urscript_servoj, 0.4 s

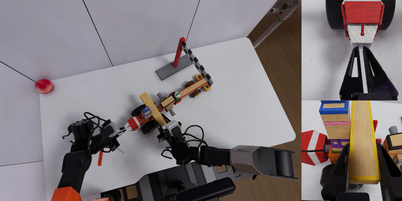R joints 67 107 -51 -38 -47 19, 284 26 150, 91 32 -27, 31 -95 -9, 31. L joints -7 90 -50 19 -43 52, 279 182 112, 26 -72 -65, -94 -35 1, 6. Camera 177 86 823, 27 -7 -96, -26 -97 0
servoj([1.1769, 1.8712, -0.8848, -0.6579, -0.8164, 0.3314]) # right
rq_move(169) # right
servoj([-0.1254, 1.5702, -0.8774, 0.3266, -0.7501, 0.9023]) # left
rq_move(239) # left

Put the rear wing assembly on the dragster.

servoj([1.1605, 1.8673, -0.8405, -0.7165, -0.7601, 0.4277]) # right
rq_move(255) # right
servoj([-0.1320, 1.5810, -0.8831, 0.3372, -0.7696, 0.9082]) # left
rq_move(240) # left
